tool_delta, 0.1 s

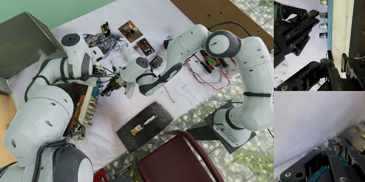R -204 932 280, -68 69 -26, -16 -49 -86, 18. L -236 832 349, 0 100 -1, -98 0 19, 18. Camera 972, 0 95 30, 100 0 0

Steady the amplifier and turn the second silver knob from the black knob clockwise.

R508499495513500490501 L500501502500500500482
